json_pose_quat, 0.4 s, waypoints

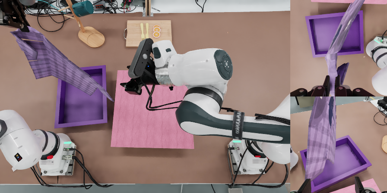R 205 97 470, 26 71 -65, 95 -32 3, 69. L 273 366 655, 0 18 -98, -100 -1 0, 11. Camera -87 23 1038, 35 1 -94, -1 -100 -1
{"right": {"position": [0.205, 0.097, 0.470], "rotation": [0.233, -0.736, -0.535, -0.345], "gripper": 0.069}, "left": {"position": [0.273, 0.366, 0.655], "rotation": [0.062, -0.708, 0.701, 0.063], "gripper": 0.011}}

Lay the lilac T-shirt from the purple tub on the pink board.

{"right": {"position": [0.142, 0.137, 0.425], "rotation": [0.207, -0.781, -0.371, -0.457], "gripper": 0.070}, "left": {"gripper": 0.000}}
